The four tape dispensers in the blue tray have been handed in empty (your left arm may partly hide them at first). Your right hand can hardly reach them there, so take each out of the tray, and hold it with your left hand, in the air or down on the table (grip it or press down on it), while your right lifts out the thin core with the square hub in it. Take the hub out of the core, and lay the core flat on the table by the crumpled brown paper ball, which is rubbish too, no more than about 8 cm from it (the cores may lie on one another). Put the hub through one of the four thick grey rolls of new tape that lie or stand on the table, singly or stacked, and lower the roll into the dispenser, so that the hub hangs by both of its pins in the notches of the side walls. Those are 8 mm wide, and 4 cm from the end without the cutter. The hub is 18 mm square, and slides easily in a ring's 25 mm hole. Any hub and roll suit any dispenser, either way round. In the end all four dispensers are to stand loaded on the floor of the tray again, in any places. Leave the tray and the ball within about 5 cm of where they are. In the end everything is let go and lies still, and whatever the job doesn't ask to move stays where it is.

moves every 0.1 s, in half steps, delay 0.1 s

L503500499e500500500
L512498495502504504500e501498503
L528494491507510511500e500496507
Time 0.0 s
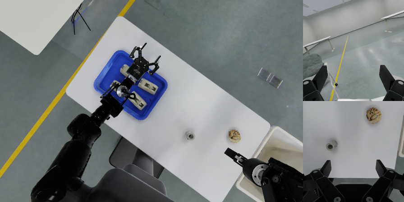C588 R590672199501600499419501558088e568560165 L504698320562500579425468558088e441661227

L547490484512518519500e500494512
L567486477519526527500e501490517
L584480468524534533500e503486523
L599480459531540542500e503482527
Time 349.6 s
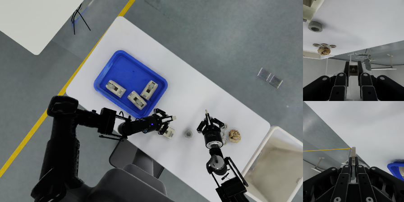C588 R577716235505567574589463528008e590636143 L529714233580557517521500402017e426648241

R657566365480486439494e496516397
R651566355475486441494e494512401
R645564346470484440494e491506406
R638562342466484443494e490502411
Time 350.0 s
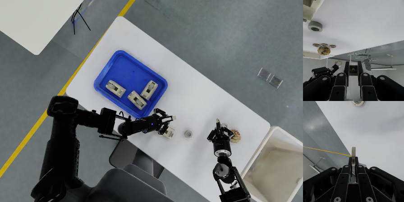C588 R595722222517568571576445535008e590639132 L529714233580557518521500402017e426648241

R629556342464484446494e489498417
R620552345464486451494e489496424
R607544354464486455494e490494431
R594538365468488460494e491492441
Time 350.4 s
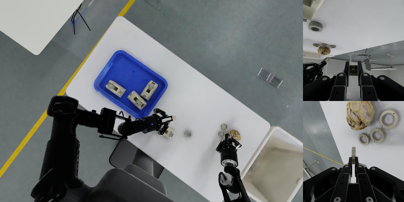C588 R609727206527571564561435546008e589639123 L529713233580557517521500402017e426648241

R580532380469490465494e493492449
R566526397474492473494e494492459
R548520419479494481494e495494469
R535514442485496486494e497496477
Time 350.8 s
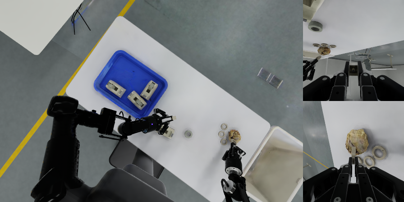C588 R619730194534574558550433555008e588638117 L529713233580557517521500402017e426648241

R523510458489498491494
R516508470492500493494
R509506477495500497494
R507506481
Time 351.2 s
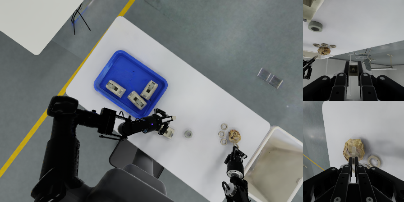C588 R621731190537574556546433559008e588638115 L529713233580557517521500402017e426648241

R505506484
R504506489
R502504492
R500502496
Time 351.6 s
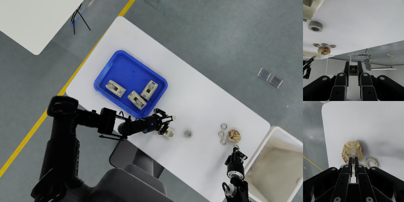C588 R622731188537575555545434560008e587638114 L529713233580557517521500402017e426648241

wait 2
R498500503
R498500503
R498500503
R498500503
R498498503
R500498504
R500498504
R500510504
R498520503
R499532502
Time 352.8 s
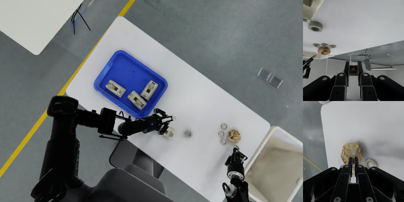C588 R622732188537575554546434560008e587638115 L529713233580557517521500402017e426648241

R499538502
R500542500
R500546500
R500546500
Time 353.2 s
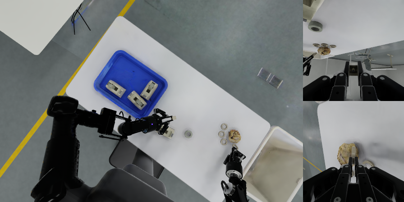C588 R622736188537575554546434560008e586641116 L529713233580557517521500402017e426648241

R500546500
R499540502
R499536502
R499528502500500500516
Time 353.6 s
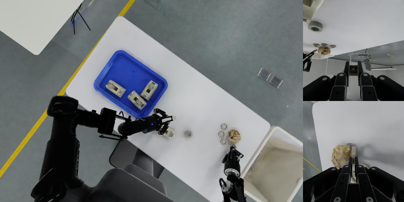C588 R622741188537575554546434560008e584644119 L529713233580557517521500402017e426648241

R500520500500500500516
R500512500500500500512
R500508500
hold
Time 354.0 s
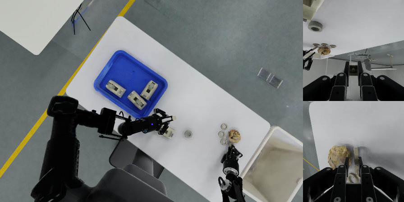C588 R622743188537575554546434560022e583646120 L529713233580557517521500402017e426648241

hold
hold
hold
hold
